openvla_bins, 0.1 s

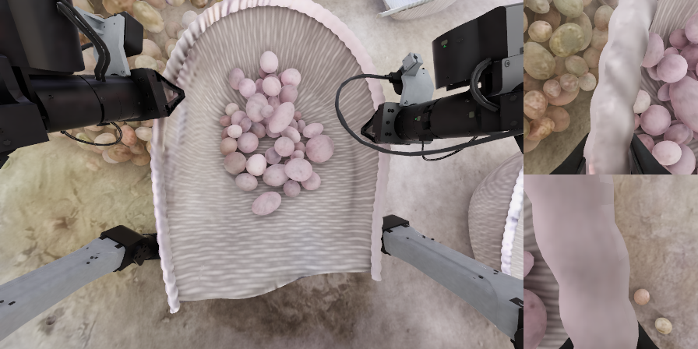R 236 -96 391, -15 -12 98, 99 2 15, 19. L -166 -150 338, 34 -43 84, 93 5 -35, 21. Camera 573, 3 -25 -97

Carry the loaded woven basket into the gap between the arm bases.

126 133 129 128 128 128 0 126 133 129 128 128 128 0
